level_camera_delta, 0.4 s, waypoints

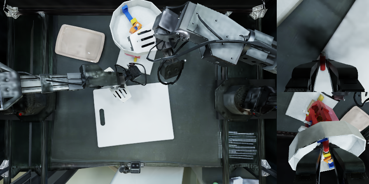R 27 445 179, -27 94 21, -91 -18 -37, 10. L -100 681 34, -9 99 -8, 59 -1 -80, 11. Camera 701, 1 100 3, 100 -1 0

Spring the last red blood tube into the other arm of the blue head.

R501499494501499500490 L500500500500500500489
